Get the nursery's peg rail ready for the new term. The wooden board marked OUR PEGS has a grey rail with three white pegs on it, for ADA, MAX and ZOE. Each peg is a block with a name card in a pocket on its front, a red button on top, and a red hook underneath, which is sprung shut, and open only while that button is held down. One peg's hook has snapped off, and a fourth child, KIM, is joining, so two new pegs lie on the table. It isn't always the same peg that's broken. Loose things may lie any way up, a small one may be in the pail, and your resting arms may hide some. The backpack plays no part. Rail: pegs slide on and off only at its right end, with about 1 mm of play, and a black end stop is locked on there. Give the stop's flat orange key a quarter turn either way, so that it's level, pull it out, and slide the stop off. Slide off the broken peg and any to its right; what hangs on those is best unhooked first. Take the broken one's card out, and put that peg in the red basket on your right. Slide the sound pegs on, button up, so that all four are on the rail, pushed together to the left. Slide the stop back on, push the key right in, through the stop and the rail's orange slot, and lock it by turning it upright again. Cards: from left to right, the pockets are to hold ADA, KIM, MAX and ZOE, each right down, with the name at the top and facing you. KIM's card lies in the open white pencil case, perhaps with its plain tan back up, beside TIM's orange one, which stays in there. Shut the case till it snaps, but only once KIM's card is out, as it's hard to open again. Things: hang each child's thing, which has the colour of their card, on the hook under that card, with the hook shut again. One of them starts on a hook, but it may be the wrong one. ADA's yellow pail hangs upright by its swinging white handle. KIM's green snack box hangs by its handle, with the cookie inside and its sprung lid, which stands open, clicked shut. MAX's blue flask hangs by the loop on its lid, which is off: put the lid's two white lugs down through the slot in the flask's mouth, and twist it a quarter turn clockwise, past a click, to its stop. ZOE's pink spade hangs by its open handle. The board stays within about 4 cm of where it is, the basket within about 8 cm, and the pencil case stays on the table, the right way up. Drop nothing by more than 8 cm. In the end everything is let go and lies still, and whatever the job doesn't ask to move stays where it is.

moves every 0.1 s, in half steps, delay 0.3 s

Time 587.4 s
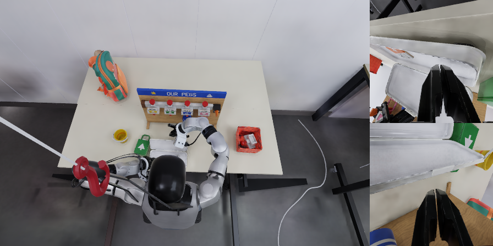C563 R479742356443582505418443503000e535699323 L465761330553571546416536541000e408698294

R501506496 L499514504
R501506496 L498518501
R502506499 L494524499
R500500500 L500500500500500500500
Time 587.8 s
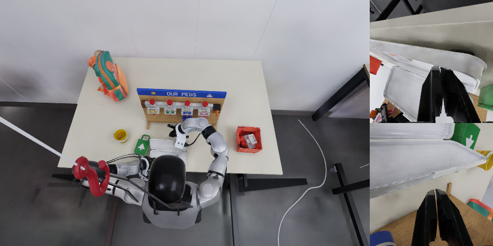C563 R479743356443582504418443502000e535700323 L465763331555570547417537542000e409699295

R500500500 L500500500500500500500
L499500498
hold
hold
